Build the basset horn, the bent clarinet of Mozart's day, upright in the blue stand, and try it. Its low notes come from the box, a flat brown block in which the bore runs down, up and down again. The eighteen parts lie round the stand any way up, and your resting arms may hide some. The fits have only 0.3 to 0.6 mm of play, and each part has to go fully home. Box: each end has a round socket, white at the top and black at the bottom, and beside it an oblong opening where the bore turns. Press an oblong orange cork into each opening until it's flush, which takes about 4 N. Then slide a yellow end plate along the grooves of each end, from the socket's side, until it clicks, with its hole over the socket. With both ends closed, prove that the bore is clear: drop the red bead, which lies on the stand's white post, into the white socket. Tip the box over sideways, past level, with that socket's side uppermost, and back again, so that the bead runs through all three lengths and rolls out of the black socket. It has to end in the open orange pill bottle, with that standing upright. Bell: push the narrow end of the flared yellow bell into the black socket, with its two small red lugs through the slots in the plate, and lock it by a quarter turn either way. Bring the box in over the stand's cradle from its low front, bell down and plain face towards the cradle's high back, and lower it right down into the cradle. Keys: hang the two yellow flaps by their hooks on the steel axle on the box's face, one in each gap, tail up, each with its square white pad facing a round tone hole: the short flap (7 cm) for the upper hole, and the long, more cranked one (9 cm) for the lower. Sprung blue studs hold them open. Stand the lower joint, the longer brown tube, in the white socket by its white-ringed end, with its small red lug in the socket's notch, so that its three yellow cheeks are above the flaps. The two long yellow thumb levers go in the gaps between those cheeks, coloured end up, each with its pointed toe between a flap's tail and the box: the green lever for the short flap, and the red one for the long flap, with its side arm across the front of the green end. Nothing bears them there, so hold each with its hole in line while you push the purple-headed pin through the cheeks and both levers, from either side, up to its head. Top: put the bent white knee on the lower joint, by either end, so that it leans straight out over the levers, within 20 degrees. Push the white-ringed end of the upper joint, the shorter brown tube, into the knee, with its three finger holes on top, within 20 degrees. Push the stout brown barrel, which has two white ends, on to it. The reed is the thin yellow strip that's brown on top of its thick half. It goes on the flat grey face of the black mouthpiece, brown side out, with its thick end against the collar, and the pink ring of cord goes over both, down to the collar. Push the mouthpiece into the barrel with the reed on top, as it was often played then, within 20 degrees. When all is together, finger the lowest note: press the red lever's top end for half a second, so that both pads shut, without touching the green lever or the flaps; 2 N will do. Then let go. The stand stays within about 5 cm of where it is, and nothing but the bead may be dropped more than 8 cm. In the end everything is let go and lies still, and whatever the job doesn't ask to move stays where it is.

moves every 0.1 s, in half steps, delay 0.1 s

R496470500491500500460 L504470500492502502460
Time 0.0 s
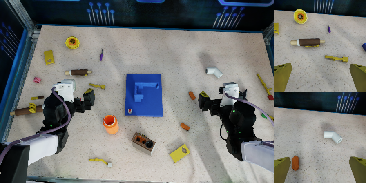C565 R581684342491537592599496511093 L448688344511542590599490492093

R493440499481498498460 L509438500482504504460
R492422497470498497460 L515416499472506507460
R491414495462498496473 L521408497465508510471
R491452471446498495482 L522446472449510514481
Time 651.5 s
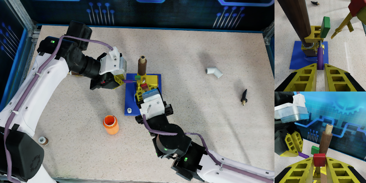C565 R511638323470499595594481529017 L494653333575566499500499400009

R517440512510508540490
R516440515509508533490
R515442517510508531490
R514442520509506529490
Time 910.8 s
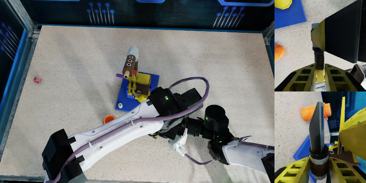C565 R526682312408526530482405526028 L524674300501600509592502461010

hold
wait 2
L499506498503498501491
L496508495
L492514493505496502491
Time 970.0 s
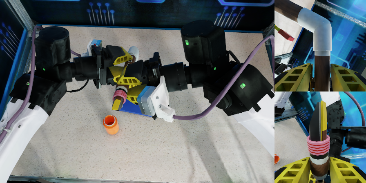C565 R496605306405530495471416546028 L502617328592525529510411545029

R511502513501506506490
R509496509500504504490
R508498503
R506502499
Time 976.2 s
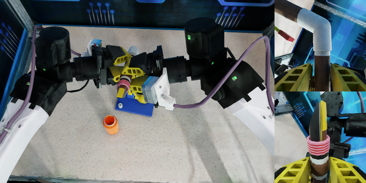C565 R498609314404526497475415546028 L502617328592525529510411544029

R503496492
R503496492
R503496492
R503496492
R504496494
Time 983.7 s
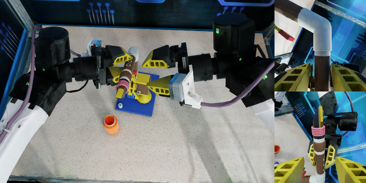C565 R510605314403526499477415547048 L502618328592526529510412546040

L500488500
L488478497508502498500
L475476494508500498500
L463472489508502498500
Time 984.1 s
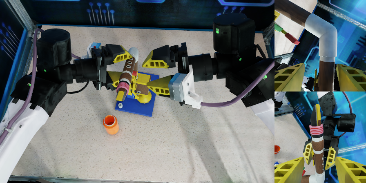C565 R510605314403526499477415547048 L502620328592527529510413549050

L456468483508502498500
L460464477510506497500
L469462473512508497500
L476462474513510496500
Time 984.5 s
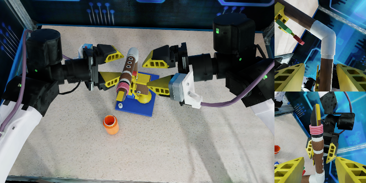C565 R510605314403526499477415547048 L496620328591529531509415551050

L478462477514508498500
L479464479514508498500
L479464479514508498500
L479460479514508498500
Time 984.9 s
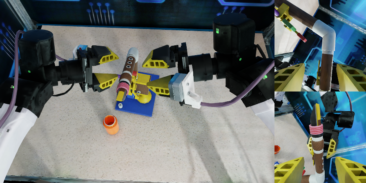C565 R510606314403526499477415547048 L493619327591529531510415551050

L484460481514508498500
L490460483516508497500
L495458485516508497500
L496456487516508497500
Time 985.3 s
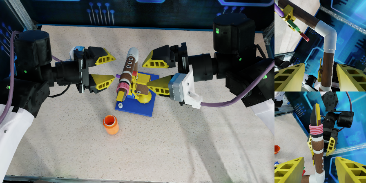C565 R510606314403526499477415547048 L491620326591529530510415552050

L496458487516508497500
L496458487518508496500
L497464488513506496500
L498476492510504497500
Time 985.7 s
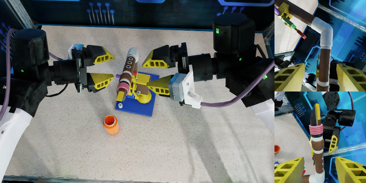C565 R510606314403526499477415547048 L491617325591528530510413549050

L501486497505502497500
hold
hold
L500502504
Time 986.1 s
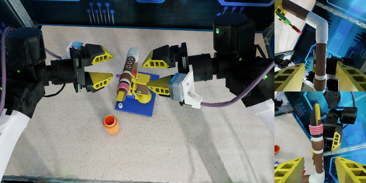C565 R510606314403526499477415547048 L491614324592526529510412546050

L499502503
L499502503
L499502503
L499504503
L499506503
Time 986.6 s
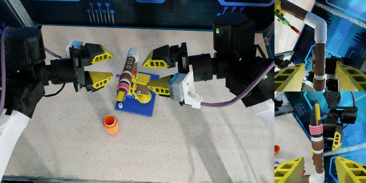C565 R510606314403526499477415547048 L491614324592525529510411545050

L498506501
L500506500
L500508500
R521514501509506496460 L477522498502504504500
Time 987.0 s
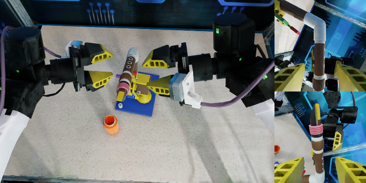C565 R510606314403526499477415547048 L490613324592525529510411545050

R540528505516514492460 L454538498509510505500
R538546501522520490472 L453562498513516505500
R531552492528522489493 L469586495515524504500
R516538488536520492500 L488594493512530503500
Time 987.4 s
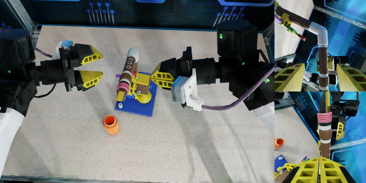C565 R515612316405531506476416548000 L483618325592524531511409539050

R508532498542522495500 L495598498513530500500
R499530503545522496500 L495602503515528499500
R495530509543522497500 L496600502516524497500
R493522517546524498500 L499596503518522496500
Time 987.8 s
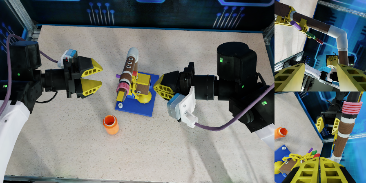C565 R516621314409535520475412540000 L481632325595524521516407533050

R491518522547526500500 L502592504519518493500
R491510522545524501500 L502582504517516494500
R489506528549528501500 L505582502515514495500
R486504531556530502500 L509582500515512495500
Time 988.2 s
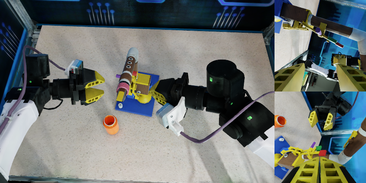C565 R515630316413536534474409531000 L481646325596521516516405527050

R483502528559534503500 L509578496511510495500
R483496530560538504500 L511572495508508494500
R487482528562542508500 L511542499507508497500
R489472528562544513500 L509522500505508496500
